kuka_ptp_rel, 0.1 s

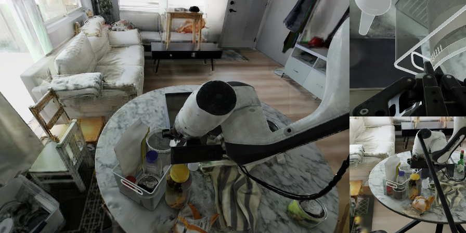R joints 8 24 4 -114 -61 156 95, 682 125 138, 49 -22 -85, 50 86 7, 6. Camera 370 431 585, 58 -53 -62, -65 -76 5

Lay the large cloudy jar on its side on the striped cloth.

PTP_REL {A1 -0.06, A2 -0.27, A3 0.14, A4 -0.06, A5 0.34, A6 -0.27, A7 -0.31}
GRIP(0.2)
